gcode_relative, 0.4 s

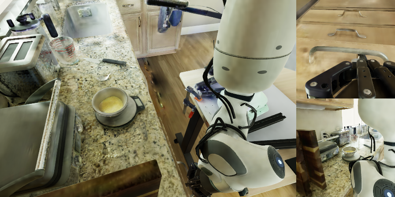R 324 247 -119, 37 -19 -91, 7 98 -18, 0. Camera 509 365 556, -17 -64 -75, -97 25 0

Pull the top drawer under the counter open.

G91 G1 X-55.9 Y0.1 Z0.3 A-0.2 B4.8 C-0.1 S0.0
